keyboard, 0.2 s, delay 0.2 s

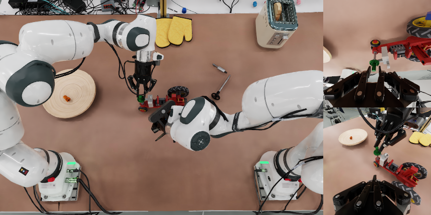R -32 897 288, -41 78 48, 74 -2 67, 0. L -109 880 400, -12 77 -63, 98 -1 -20, 30. Camera 1045, -1 93 36, 100 1 0

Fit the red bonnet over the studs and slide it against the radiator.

R> d26 f1 w5 i1 q5 l5 z40 L> d2 r8 w8 x1
